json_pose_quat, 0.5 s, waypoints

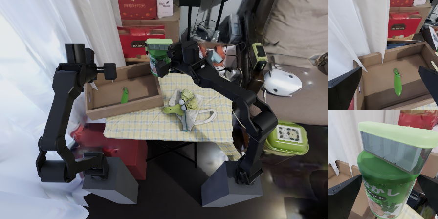R 451 44 256, 71 63 -31, 67 -74 1, 80. L 348 314 279, 76 1 -64, 2 -100 2, 85. Camera -185 20 887, 50 2 -87, 3 -100 -1
{"right": {"position": [0.451, 0.044, 0.256], "rotation": [0.207, -0.756, -0.293, -0.548], "gripper": 0.080}, "left": {"position": [0.348, 0.314, 0.279], "rotation": [0.002, 0.907, 0.014, 0.422], "gripper": 0.085}}

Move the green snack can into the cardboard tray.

{"right": {"position": [0.458, 0.141, 0.210], "rotation": [0.246, -0.733, -0.344, -0.533], "gripper": 0.069}, "left": {"rotation": [0.002, 0.906, 0.013, 0.423]}}
